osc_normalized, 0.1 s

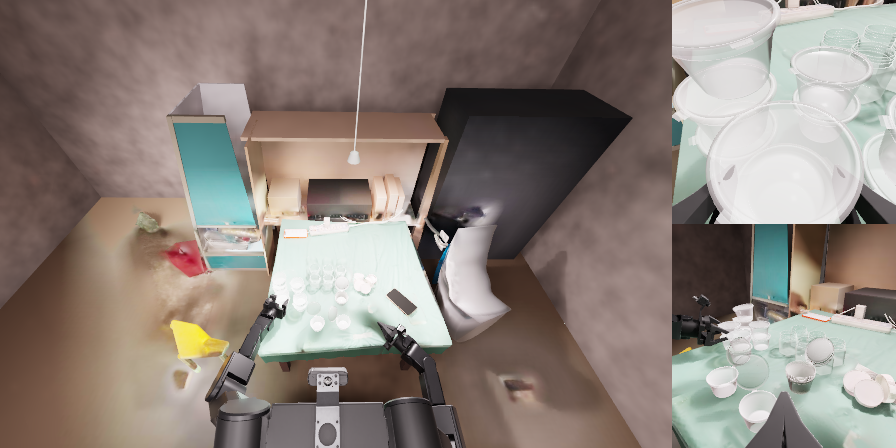R 395 -213 202, 71 70 1, 70 -71 -1, 0. L 583 243 61, 90 -32 -31, -33 -94 0, 60. Camera -76 -3 1305, 69 -2 -72, -1 -100 2

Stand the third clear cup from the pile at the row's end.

[0.000, 0.000, 0.000, 0.000, 0.000, 0.000, 1.00, -0.023, 0.009, 0.028, 0.000, 0.000, 0.000, -0.10]
